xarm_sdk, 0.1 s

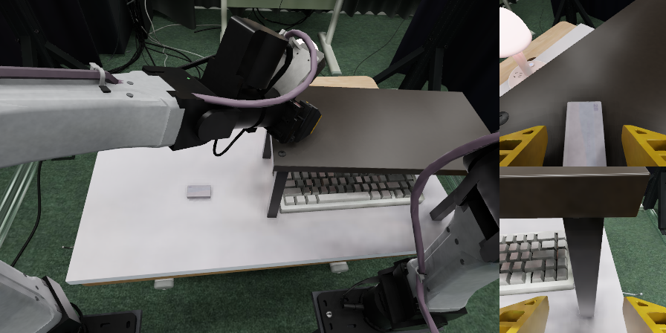R 132 -451 123, 91 -9 -41, -9 -100 0, 50. L 289 -129 221, 52 -70 -49, -80 -60 0, 50. Camera -86 13 558, 60 -12 -79, -11 -99 6
right.set_servo_cartesian([131.7, -451.3, 122.8, -179.9, -65.7, -5.5])
right.set_gripper_position(454)
left.set_servo_cartesian([288.9, -128.7, 220.6, 179.7, -60.6, -52.8])
left.set_gripper_position(449)

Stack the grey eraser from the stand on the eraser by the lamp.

right.set_gripper_position(452)
left.set_servo_cartesian([292.2, -131.9, 210.2, 179.6, -59.9, -52.2])
left.set_gripper_position(461)
